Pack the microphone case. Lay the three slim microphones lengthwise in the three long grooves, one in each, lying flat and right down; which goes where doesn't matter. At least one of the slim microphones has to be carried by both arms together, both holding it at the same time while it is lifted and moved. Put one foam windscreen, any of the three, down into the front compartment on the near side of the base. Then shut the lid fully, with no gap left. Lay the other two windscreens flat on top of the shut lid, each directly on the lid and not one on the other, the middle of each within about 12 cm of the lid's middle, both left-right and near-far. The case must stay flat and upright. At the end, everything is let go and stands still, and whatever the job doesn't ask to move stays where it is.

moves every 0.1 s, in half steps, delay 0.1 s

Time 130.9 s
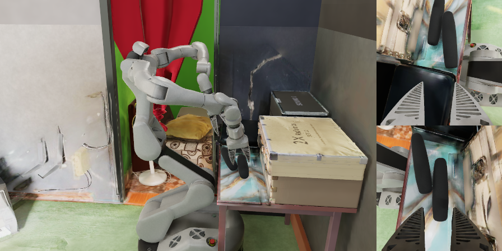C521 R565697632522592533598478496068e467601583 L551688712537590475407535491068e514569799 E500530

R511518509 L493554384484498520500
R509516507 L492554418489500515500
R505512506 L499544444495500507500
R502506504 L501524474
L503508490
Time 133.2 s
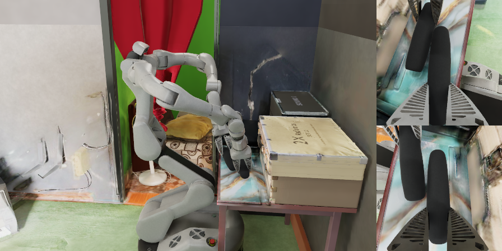C521 R571713638522591534597478495045e475607588 L554711685524591465403521486043e525584778 E500530

R496502500500500500486 L498504502500500500488
R496502498500500500486 L498504502502500500488
hold
L498502504
L498502504
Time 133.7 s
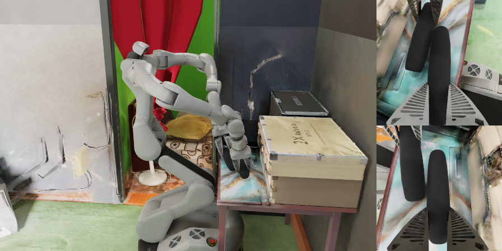C521 R571713638522591534597478495045e475607587 L554711685525591466403521487043e525585778 E500530

hold
hold
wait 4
R500472498 L500472498
R500442498 L500442496
R505398493 L507396491
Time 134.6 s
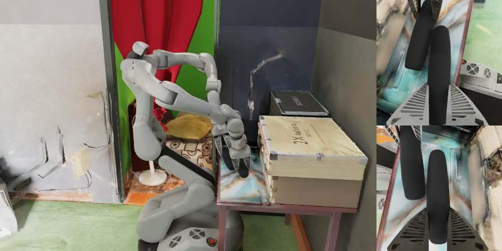C521 R570711638522592534598479495044e474606587 L552709686523591467403520486043e524582779 E500530

R510368495 L509370493
R522380542 L524384540498506496490e470436565
R531406589502504498490 L535412589498510496490e456450601
R531448628 L543454626500508498490
R536476641 L546478638500510498490
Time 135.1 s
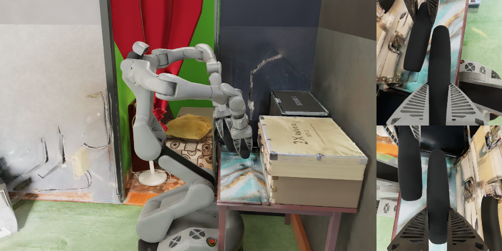C521 R572687649522591534598479493044e478599588 L555686697521591465402520492043e518570792 E500530

R531492648500500500490e587518566 L544488638498510498490
R529496650500502500490e588526578 L544484634496510496490e418510605
R521510649 L543484632496510496490e417520593
R523504650500502502490 L540492639496510500490
R527498652 L544490640498510498490
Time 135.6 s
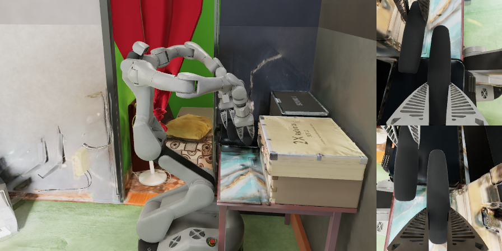C521 R581685684524591533597478491044e498601605 L564686732517591463402520503043e500570817 E500530

R527498652500502502490 L546488642498510496490
R525496648 L542490635498510498490
R522496642500502500490e539522633 L539494631498510498490
R515502615e523524610 L530502603500508498490
R503516590 L520512582
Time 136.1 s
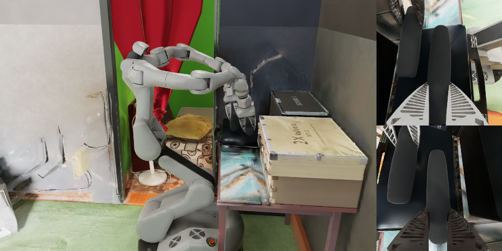C521 R589685718525591532597477489044e511604633 L573685765515591460403520511043e488574826 E500530

R504524560 L511526553502504500490
R502528542 L506536538
R500524522 L500530518
R499516510 L501518508
R500508502 L502508504
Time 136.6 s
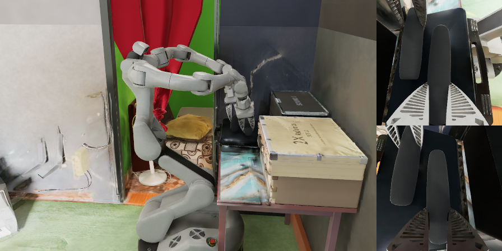C521 R589690729524591533597478489044e512608646 L575690775514591460403520512043e489576826 E500530

L502504504
hold
hold
hold
hold
